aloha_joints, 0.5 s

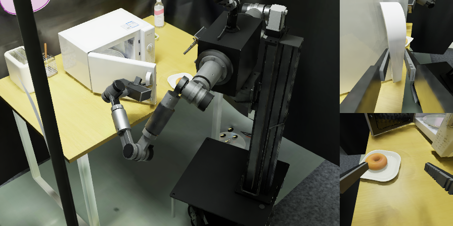R joints 83 -46 -75 -114 95 72 -53, 384 -280 106, 44 75 -50, 86 -50 0, 92. L joints -113 -60 124 -114 -93 67 54, 432 105 153, -10 -93 -36, -99 12 -2, 22. Torso joints 493. Base. Head -8 42. Camera -424 1585 1377, 35 -69 -63, -89 -45 0
[-1.966, -1.050, 2.171, -1.982, -1.627, 1.163, 0.943, 0.23, 1.441, -0.810, -1.303, -1.985, 1.653, 1.250, -0.924, 1.00, 0.493, 0.000, 0.000, 0.000, -0.138, 0.731]

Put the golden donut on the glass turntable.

[-2.135, -1.018, 2.058, -1.563, -1.918, 1.590, 1.318, 0.00, 1.751, -0.898, -1.604, -1.866, 1.648, 1.415, -1.013, 1.00, 0.493, 0.000, 0.000, 0.001, -0.137, 0.730]
